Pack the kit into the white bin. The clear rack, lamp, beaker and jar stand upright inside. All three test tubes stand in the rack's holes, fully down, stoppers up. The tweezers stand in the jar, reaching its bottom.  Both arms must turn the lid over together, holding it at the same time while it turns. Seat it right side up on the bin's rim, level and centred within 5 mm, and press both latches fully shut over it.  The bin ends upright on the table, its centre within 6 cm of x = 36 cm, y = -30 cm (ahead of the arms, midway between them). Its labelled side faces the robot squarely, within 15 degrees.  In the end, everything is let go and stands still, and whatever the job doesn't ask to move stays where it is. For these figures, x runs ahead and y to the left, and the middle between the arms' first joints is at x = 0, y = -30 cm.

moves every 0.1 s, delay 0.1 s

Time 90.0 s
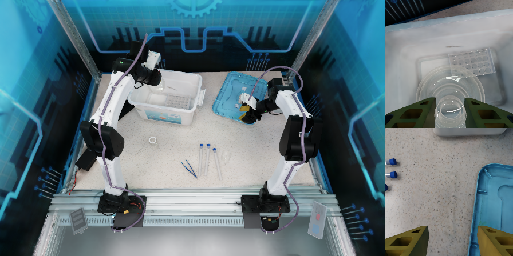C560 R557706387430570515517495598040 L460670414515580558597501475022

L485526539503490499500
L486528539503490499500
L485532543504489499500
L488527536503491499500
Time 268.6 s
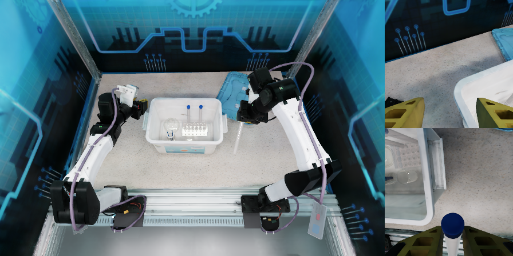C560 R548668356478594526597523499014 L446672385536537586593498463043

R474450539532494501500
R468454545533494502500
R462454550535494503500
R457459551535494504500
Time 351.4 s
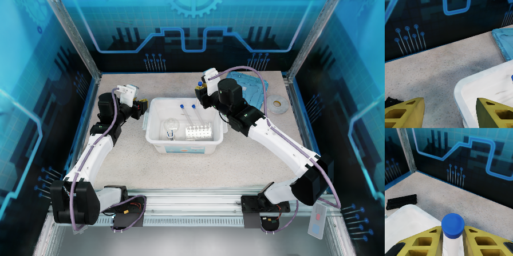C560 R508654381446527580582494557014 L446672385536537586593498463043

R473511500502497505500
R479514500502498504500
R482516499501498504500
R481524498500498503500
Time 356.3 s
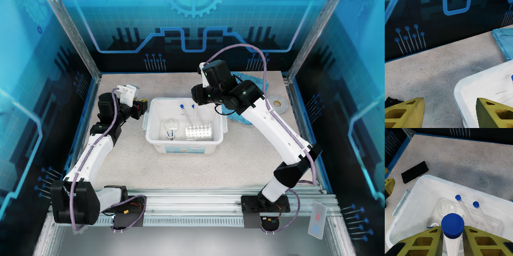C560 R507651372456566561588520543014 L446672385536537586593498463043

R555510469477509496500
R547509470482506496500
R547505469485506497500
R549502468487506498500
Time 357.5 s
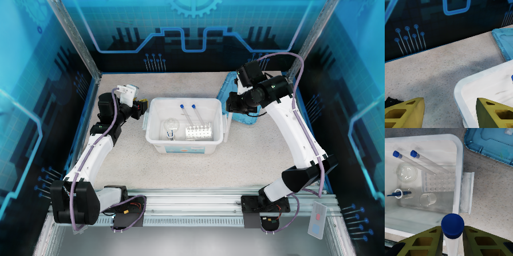C560 R539664364474589538597524510014 L446672385536537586593498463043

R524526476483505498500
R521529475481505499500
R520531476480506499500
R519536476478506499500
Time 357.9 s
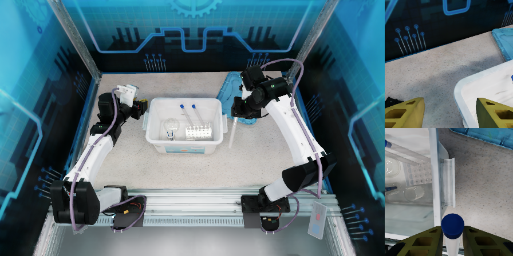C560 R545673362478594528597522501014 L446672385536537586593498463043

R517539477477506499500
R515537478478506499500
R512531479480505499500
R510523481483504499500
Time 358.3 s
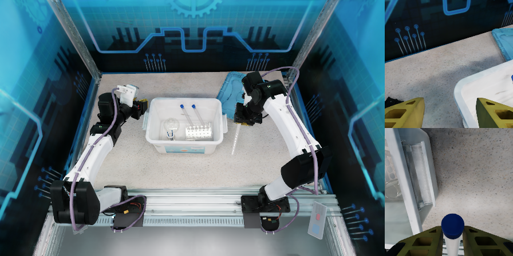C560 R549685360482597513598520492014 L446672385536537586593498463043

R508518482485503500500
R508516483487503500500
R507513483488503500500
R507511484488503500500
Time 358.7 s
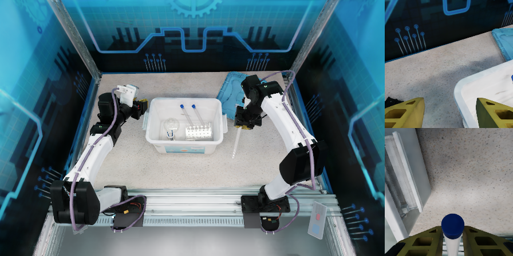C560 R551690360483598506598517488014 L446672385536537586593498463043

R506510484489503500500
R507511484488503500500
R507510483488503500500
R506507484489502501500
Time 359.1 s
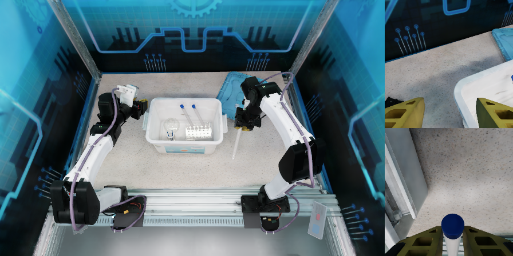C560 R551693360484599503598516486014 L446672385536537586593498463043

R505504483491502501500
R504502483492501501500
R504501484492501501500
R504500484492501501500
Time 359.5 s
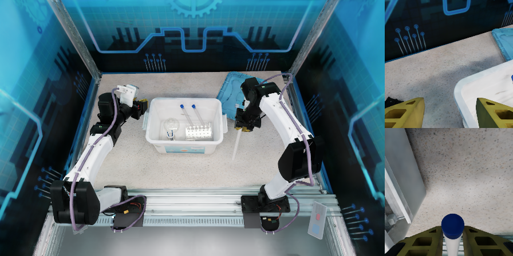C560 R552695360484599501597516484014 L446672385536537586593498463043

R504500484492501501500
R504499484492501500500
R504500484493500500500
R503500486494500499500
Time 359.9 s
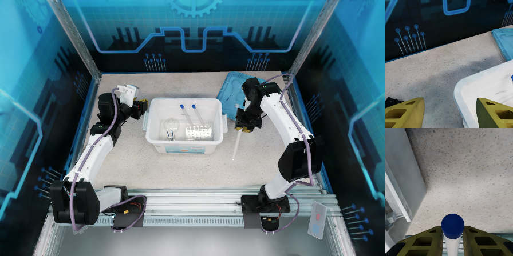C560 R552695359483598499597517483014 L446672385536537586593498463043

R503500490496500499500
R502499495
R501499498
hold
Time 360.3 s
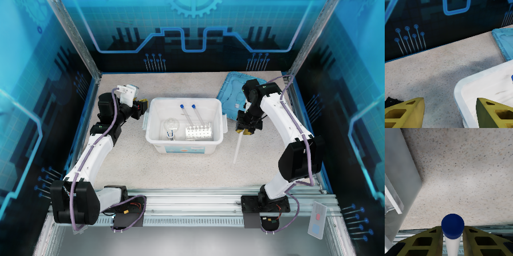C560 R553695356483598494597515482014 L446672385536537586593498463043

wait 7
R504513498495501499500
R507528495489503498500
R508532494487503497500
R507533496487503497500
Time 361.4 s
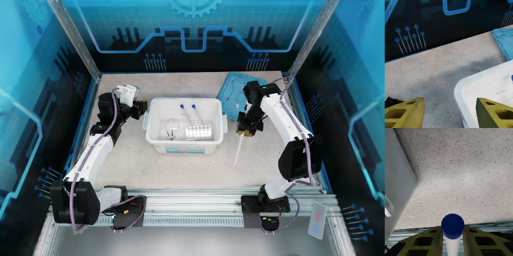C560 R554698355484598489597513479014 L446672385536537586593498463043

R505528498489502498500
R504525498491502499500
R504524498491502499500
R503523498492502499500
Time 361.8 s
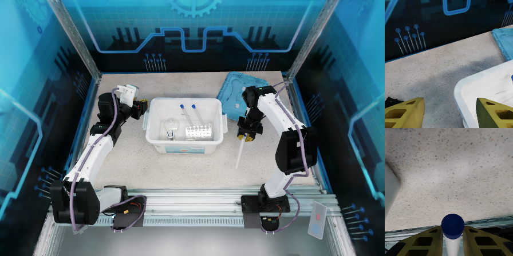C560 R557706353487596477597508476014 L446672385536537586593498463043

R502523499492502499500
R502523498492503499500
R502524498491503499500
R502525501492503500500
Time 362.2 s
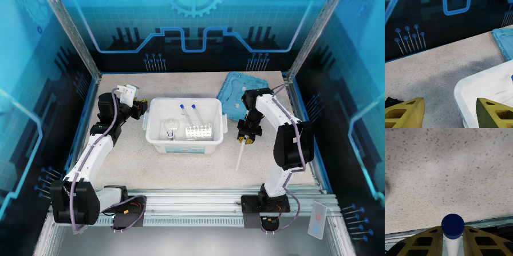C560 R558712352488595471596504474014 L446672385536537586593498463043

R501526504494503500500
R500529506497502500500
R498532507500501501500
R498532504
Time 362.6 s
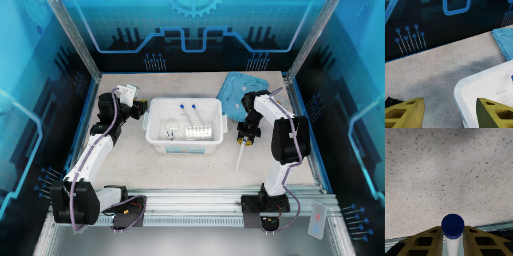C560 R559718353487593467596503472014 L446672385536537586593498463043

R498531502499501500500
R499529502
R499528502
R499521500
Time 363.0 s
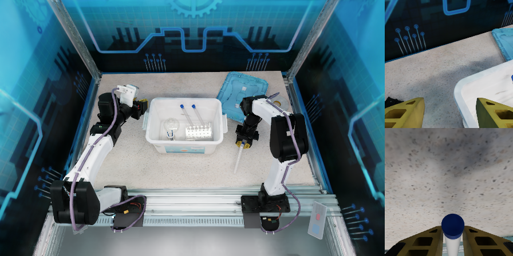C560 R558726354487593467596503472014 L446672385536537586593498463043

R499519499
R499517498498501500500
R500516498497501500500
R500516496496501500500
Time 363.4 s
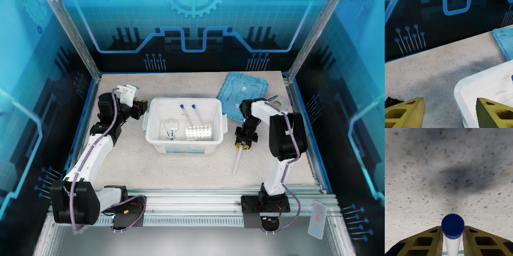C560 R558730354487594467596503472014 L446672385536537586593498463043

R500515496496501500500
R500513495496501500500
R500513495496501500500
R500512494496501500500
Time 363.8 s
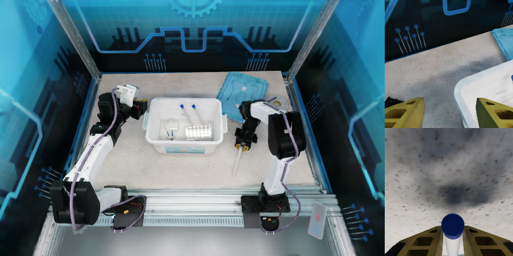C560 R559732353487593466596503471014 L446672385536537586593498463043

R500512493495501500500
R500510492495501500500
R500509493495501500500
R500507493496501500500
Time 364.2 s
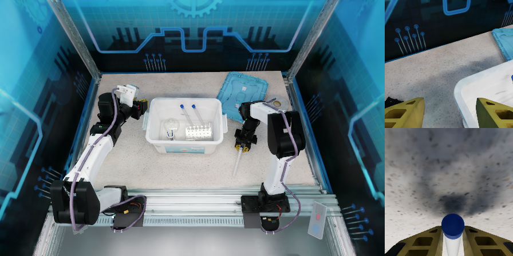C560 R559734353488593465596502471014 L446672385536537586593498463043

R500507494496500500500
R500507494496500500500
R500506495496501500514
R500506495496501500513
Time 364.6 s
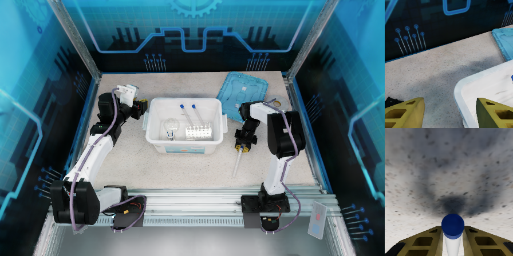C560 R559734352488593464596502471016 L446672385536537586593498463043

R500505496497500500508
R500503497
R500501498
hold
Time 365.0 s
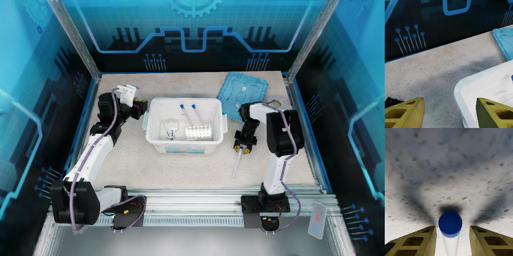C560 R559735352488592462596501471026 L446672385536537586593498463043

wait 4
R501479490495501499500
R503457481491501497500
R504440486495501496500
R503428498503502496500
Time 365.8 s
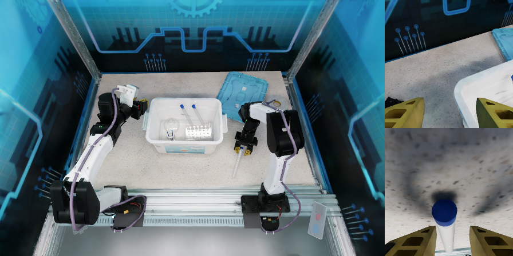C560 R559732349488589456596498471026 L446672385536537586593498463043

R502434510513502496500
R502446513517502494500
R502466514519501494500
R501480517521500493500
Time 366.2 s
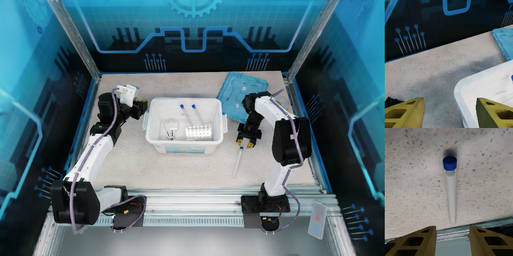C560 R559716351487593466595501468026 L446672385536537586593498463043

R500492515518498495500
R499502512515498496500
R500508509510498497500
R500509509509498497500
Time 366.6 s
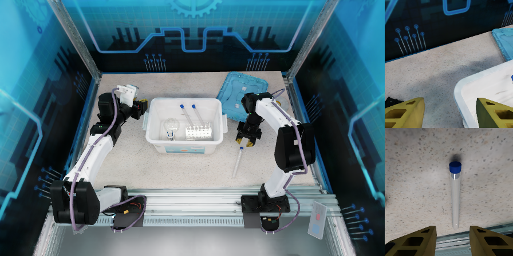C560 R558716352489596476595503469026 L446672385536537586593498463043

R501508510509498497500
R501508510509498497500
R501506510508499497500
R501503508507499497500
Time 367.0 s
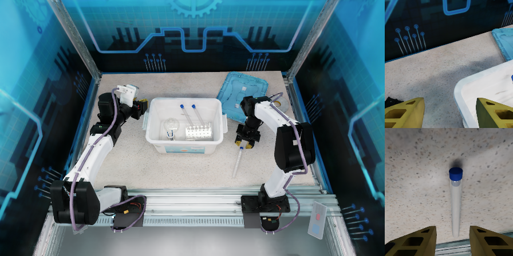C560 R558720352489597477595503469026 L446672385536537586593498463043

R502502505505499496500
R503502502503499496500
R503503500502499496500
R503503500502498496500
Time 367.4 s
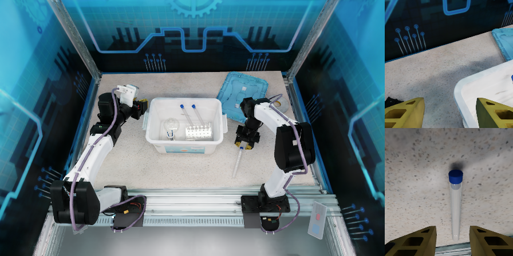C560 R558721351489597477595503469026 L446672385536537586593498463043

R503502501503498496500
R503500504503498496500
R502500505504498496500
R502499506504498496500
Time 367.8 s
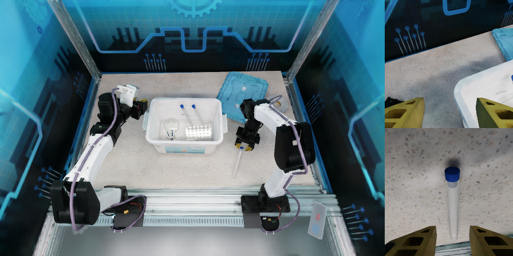C560 R558722350489596475595503469026 L446672385536537586593498463043

R502499506504499496500
R502499505504499497500
R502498505503500498500
R501498503
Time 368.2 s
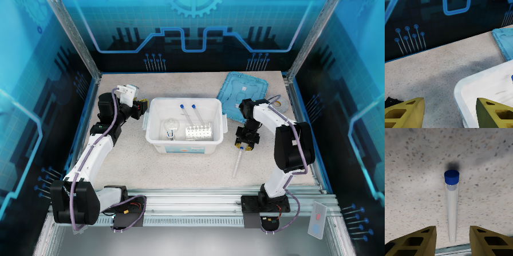C560 R558722351492597477596501470026 L446672385536537586593498463043

R500498502
R500497502
R499497501
R499497501
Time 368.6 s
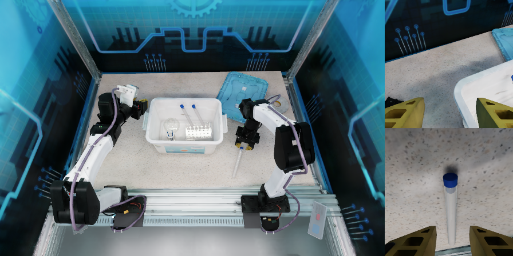C560 R559722351493597478595500470026 L446672385536537586593498463043

R499497501
R499497501
R499498501
R499498501
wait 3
R497507503498499504500
R494514504496498507500
R496523504493498507500
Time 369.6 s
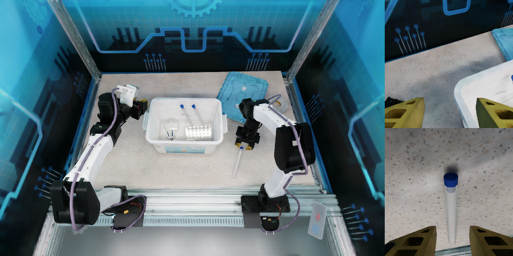C560 R559722351493597478596500470026 L446672385536537586593498463043

R496531503489498508500
R499532502488500507500
R500528502489501506500
R500521501491501505500
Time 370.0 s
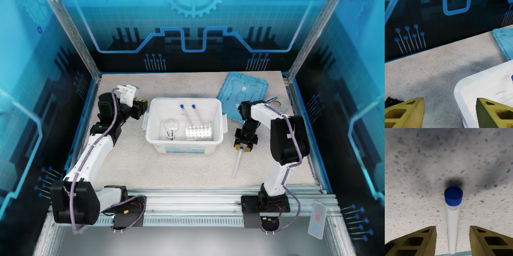C560 R559730352491595469596500471026 L446672385536537586593498463043

R500517500493501504500
R500513500494501504500
R500510499495501503500
R500509499495501503500
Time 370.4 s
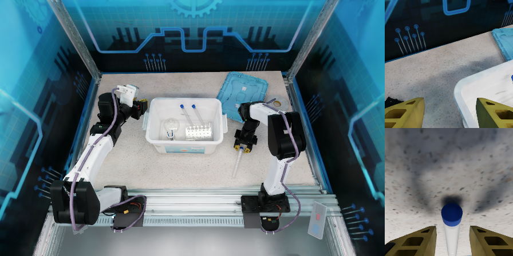C560 R559733352490593466596499471026 L446672385536537586593498463043

R499507499496500503500
R499507498496500503500
R500507498496500503500
R500507498496501503495
R500506498496501503495
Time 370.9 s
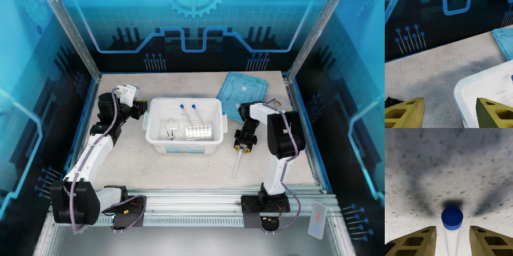C560 R559734352490593464596500471025 L446672385536537586593498463043

R499503499498500502490
R498501500499500502490
R499500500500500501491
R499500499499500500493
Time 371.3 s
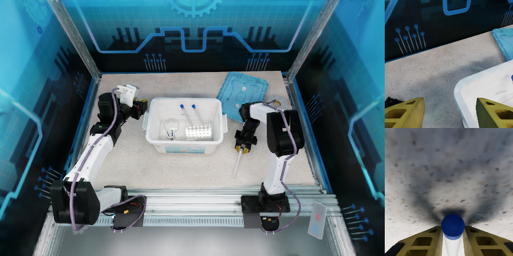C560 R559735352487592463595501470015 L446672385536537586593498463043

R500500499499500500495
R500500499499500500495
R501494495498500499505
R502489491496500499500
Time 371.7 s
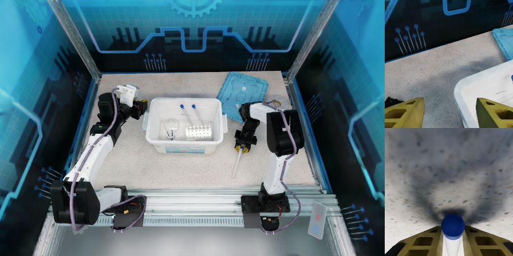C560 R559735352487592463595501470014 L446672385536537586593498463043

R502480491496500499500
R502472490495500499500
R502469492497500499500
R501467494
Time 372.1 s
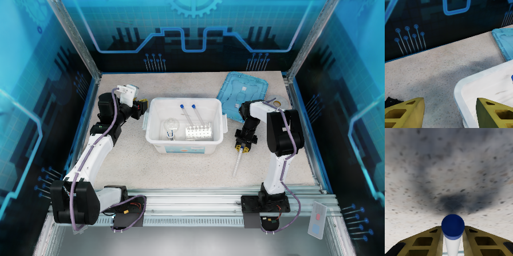C560 R559733352487591460595500470014 L446672385536537586593498463043

R501470496501500500500
R500474499503500500500
R501480497
R501485497
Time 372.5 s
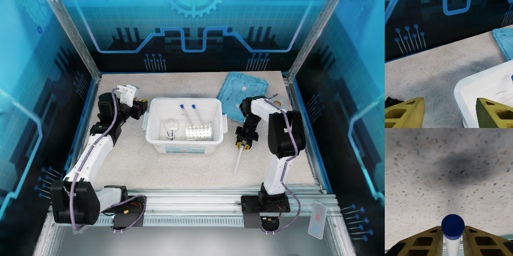C560 R559728353487591461595501470014 L446672385536537586593498463043

R501487496
R501487496
R501488496
R501488496
R501489497
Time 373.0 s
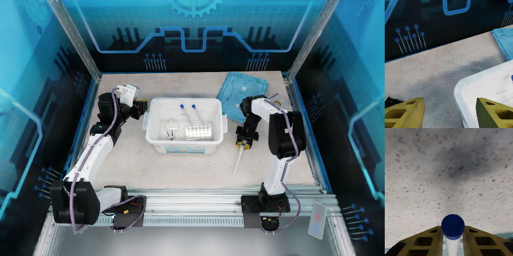C560 R559726353487591461595501470014 L446672385536537586593498463043

R501493497
R500497498
hold
hold
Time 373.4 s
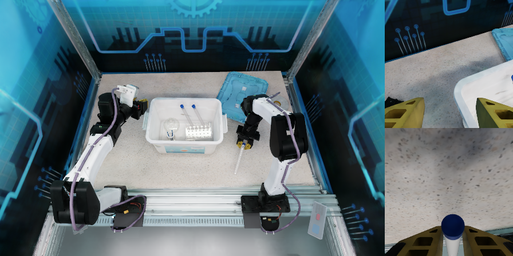C560 R559724352487592462595501470014 L446672385536537586593498463043

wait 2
R500479496501499500500
R500457491502497500500
R498443497511495502500
R496441503518494503500
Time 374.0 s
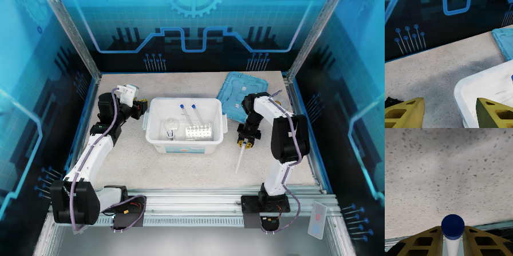C560 R559717352487593465595503470014 L446672385536537586593498463043

R493446503521492503500
R491451505521491503500
R491453507522491502500
R491454510524491502500
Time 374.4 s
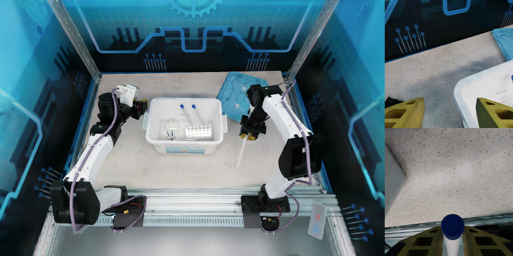C560 R557698352483598486597513477014 L446672385536537586593498463043

R490453512525491501500
R490452514526491501500
R487450518528491501500
R487449521529492500500
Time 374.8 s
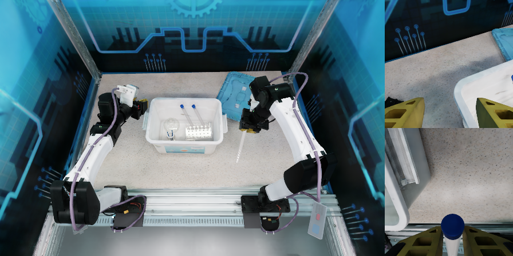C560 R553682352479597509597522489014 L446672385536537586593498463043

R482448525530492500500
R479447530531493501500
R474450535531494502500
R471451540532495503500
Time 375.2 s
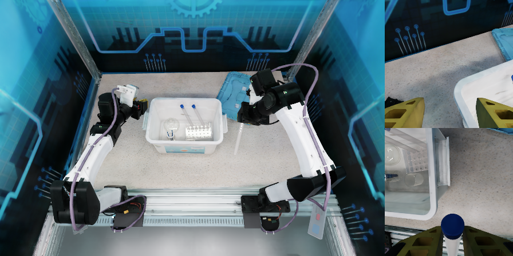C560 R548667354475592529597525504014 L446672385536537586593498463043

R463451546533495504500
R457450550535495506500
R454455551533496507500
R453462552530497507500
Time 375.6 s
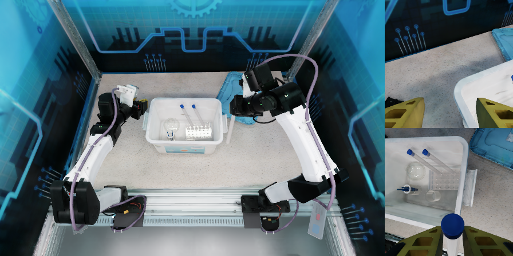C560 R538655358468582547595526519014 L446672385536537586593498463043

R456467550527498507500
R455469548527497507500
R456469545527497507500
R457471542526497506500
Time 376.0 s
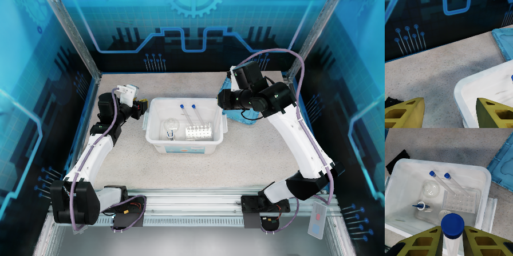C560 R527650365462572558592525530014 L446672385536537586593498463043

R466477538521498505500
R470482536519498504500
R472484533518499504500
R472485530518498504500
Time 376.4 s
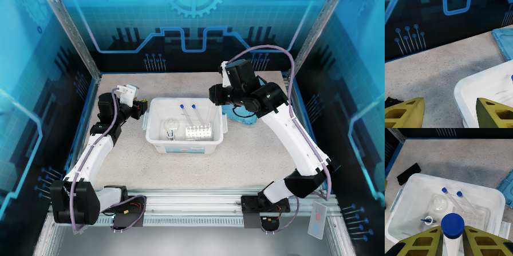C560 R520647369457564564590524537014 L446672385536537586593498463043

R473488528517498503500
R476491528515499503500
R477490527515500503500
R477491526514500503500
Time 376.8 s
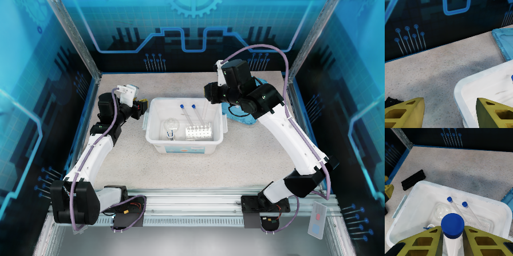C560 R516645371454559567588521542014 L446672385536537586593498463043

R477491525514500503500
R478491525513500503500
R482492524512501503500
R484493522510501503500
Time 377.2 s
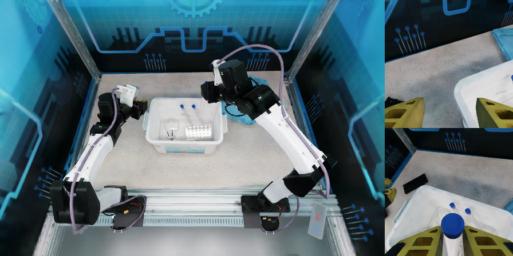C560 R513645373453555569587520544014 L446672385536537586593498463043

R486493521510502503500
R487493520509502503500
R487494520509502503500
R487494519509502503500
